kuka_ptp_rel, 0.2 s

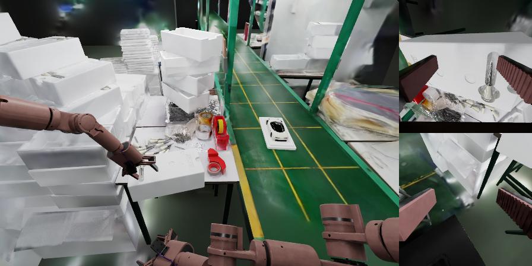R joints -56 110 25 -72 -1 52 35, 313 160 85, 40 62 -67, 84 -55 0, 81. L joints -13 59 50 -71 31 -29 -28, 576 210 143, 21 -34 -92, -14 92 -37, 81. Torso joints 162. Base. Camera 58 -2 752, 79 0 -61, 0 -100 0

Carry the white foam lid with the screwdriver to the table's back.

SET_base({forward 8.4, left 1.4, turn_left 0.05})
